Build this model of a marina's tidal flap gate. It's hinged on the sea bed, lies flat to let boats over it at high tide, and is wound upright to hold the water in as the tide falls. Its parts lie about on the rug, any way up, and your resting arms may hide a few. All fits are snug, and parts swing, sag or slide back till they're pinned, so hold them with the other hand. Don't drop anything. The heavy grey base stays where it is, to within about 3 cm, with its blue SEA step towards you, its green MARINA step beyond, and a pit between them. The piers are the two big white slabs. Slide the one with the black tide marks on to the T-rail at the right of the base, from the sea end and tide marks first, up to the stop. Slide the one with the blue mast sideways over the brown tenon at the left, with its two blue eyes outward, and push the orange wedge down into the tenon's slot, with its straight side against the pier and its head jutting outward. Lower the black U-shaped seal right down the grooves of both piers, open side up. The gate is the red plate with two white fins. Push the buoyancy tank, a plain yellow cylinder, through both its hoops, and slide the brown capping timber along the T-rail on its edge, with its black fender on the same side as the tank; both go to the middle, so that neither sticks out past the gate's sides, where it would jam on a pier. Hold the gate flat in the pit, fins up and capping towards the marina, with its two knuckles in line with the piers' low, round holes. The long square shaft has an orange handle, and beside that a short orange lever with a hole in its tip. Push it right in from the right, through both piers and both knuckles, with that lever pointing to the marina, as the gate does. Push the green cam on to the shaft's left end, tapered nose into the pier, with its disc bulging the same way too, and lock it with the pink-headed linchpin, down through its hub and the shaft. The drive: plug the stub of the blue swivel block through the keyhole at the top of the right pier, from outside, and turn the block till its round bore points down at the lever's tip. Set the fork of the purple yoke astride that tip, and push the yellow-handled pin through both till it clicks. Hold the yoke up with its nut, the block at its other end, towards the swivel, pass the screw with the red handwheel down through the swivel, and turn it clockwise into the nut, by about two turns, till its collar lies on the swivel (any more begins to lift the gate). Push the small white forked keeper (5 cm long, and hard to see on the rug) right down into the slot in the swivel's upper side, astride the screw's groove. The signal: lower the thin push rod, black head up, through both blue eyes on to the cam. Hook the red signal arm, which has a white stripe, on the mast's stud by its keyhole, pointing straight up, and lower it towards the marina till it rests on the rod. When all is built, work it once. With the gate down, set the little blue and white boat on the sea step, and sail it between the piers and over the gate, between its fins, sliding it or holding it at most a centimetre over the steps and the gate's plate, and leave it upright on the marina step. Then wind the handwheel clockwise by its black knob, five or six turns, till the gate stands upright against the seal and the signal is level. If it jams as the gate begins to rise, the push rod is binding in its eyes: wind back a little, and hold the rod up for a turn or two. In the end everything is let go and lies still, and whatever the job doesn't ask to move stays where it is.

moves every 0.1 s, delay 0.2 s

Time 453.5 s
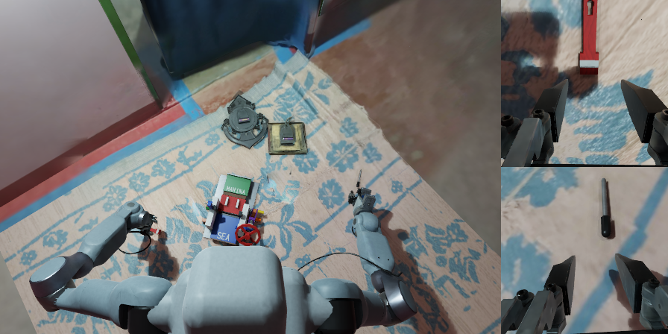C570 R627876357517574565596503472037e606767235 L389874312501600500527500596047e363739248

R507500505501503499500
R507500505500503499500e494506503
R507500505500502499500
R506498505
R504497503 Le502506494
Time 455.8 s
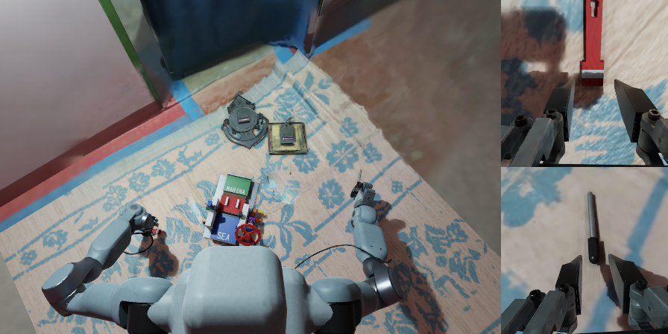C570 R634881366523573565595499467025e599772247 L388882311500600500527500596035e368749245

R502507502 L500507500
R501507502 L500507501
R500508503 L501507500
R500506502 L500505501
R500506501 L500505502
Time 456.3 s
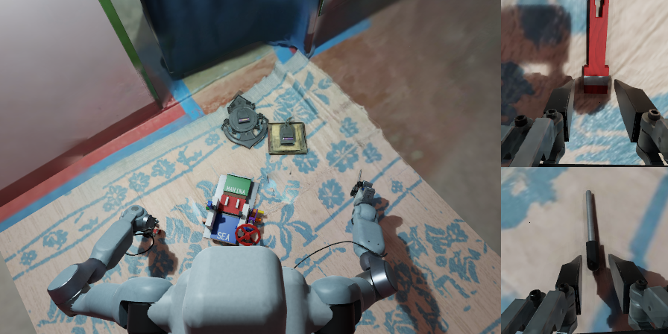C570 R634885369523573565595500467025e597773252 L388886311500600499527501596035e370752245

R501506502 L500505502e505508498
R499505501 L500503502e504506497
R499503499
R499502498500499500475 L500500500500500500465
R499502499500499500475 L500500500500501500465
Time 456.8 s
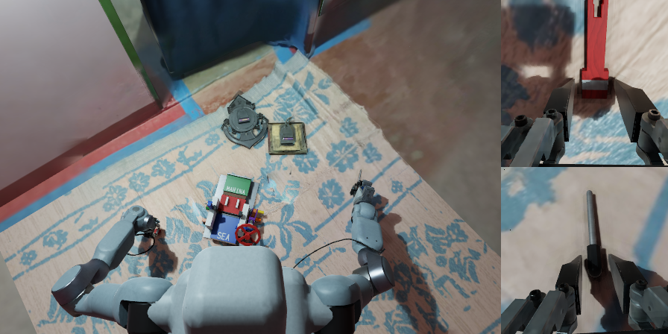C570 R635886370523573565594500467025e596773255 L388887311500600500527500596035e371754244

R499502498499500500486 L500500500500501500477
R500502498499500500490 L500500500500500501480
R499502498499500500490 L500500500500500501480
R499502498499500500490 L501500501500500500480
R499502498
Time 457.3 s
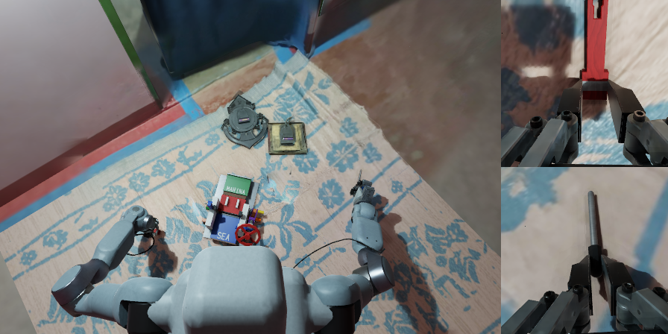C570 R635886370522572565595500468011e596773255 L388887311499600499527501596021e371754244

R500502497
R500503497
R499502498
R499502498
R500502498
R499502498
R499502498
R499502498
R499502498
R499502498
R499502498
R500502498
R500502498
R500502498
R500502498
R500502498
R500502498
R500501499 L500495500
R500501499 L500490500
R500502498 L506479500502500499490
R499502498 L512471500503500498490
R499501499 L526466499505501497490
